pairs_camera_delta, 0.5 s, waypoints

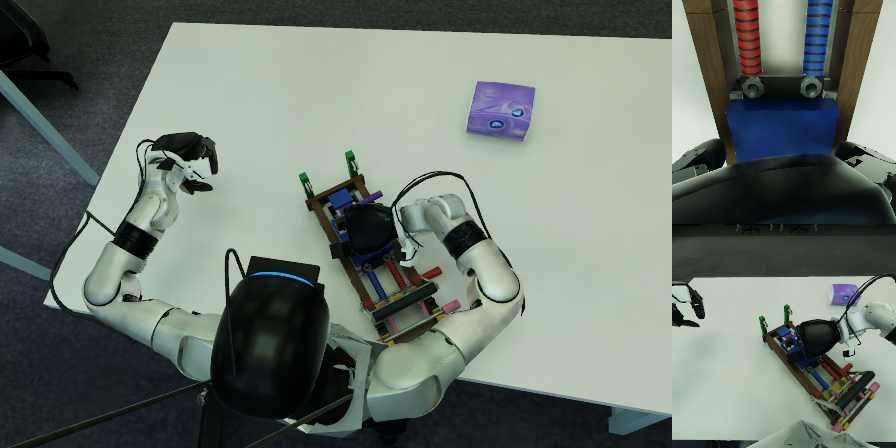R 52 28 929, 3 24 97, -90 44 -8, 86, tips -35 34 129, -36 133 123, -56 44 53. L -236 -86 941, 41 47 78, 22 -88 42, 23, tips 23 67 122, 28 101 123, 53 40 49. Camera 902, -14 -45 -88

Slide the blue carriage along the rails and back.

R: position x=-1 y=-12 z=-22 rotation rx=+1.0 ry=-0.1 rz=+1.0 grip=+6 thumb thumb_x=+0 thumb_y=+0 thumb_z=+0 index index_x=+0 index_y=+0 index_z=+0 middle middle_x=+0 middle_y=+0 middle_z=+0 | L: position x=+0 y=+0 z=+0 grip=+6 thumb thumb_x=+0 thumb_y=+1 thumb_z=+0 index index_x=+0 index_y=-1 index_z=+0
